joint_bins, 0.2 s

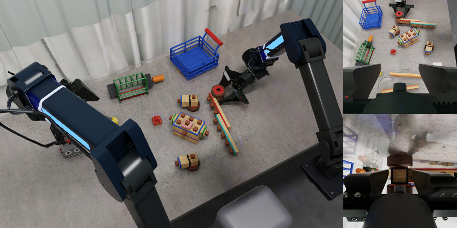R joints -13 150 91 -30 -58 -97, 447 -210 36, 19 83 -52, -98 17 -9, 47. L joints 20 105 103 -90 45 -67, 356 248 366, 18 -67 -72, -98 -5 -20, 65. Camera -169 354 1037, 51 -29 -81, -51 -86 -1

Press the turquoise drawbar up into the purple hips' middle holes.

128 128 128 129 128 129 145 128 128 128 128 128 128 202
